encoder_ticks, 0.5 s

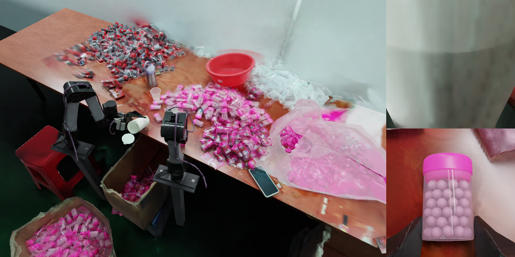R joints 12 88 14 44 -31 -16, 293 -173 21, 62 66 -42, 72 -69 -1, 36. L joints -39 114 24 82 49 59, 237 -17 66, 3 -100 -9, -60 5 -80, 63. Camera -550 -580 1155, 60 19 -78, 31 -95 0
2183,3049,2210,2550,1695,1868,36,1602,3345,2324,2986,2602,2715,63

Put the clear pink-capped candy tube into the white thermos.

2227,2792,2269,2227,1756,1899,30,1602,3345,2324,2986,2602,2715,22
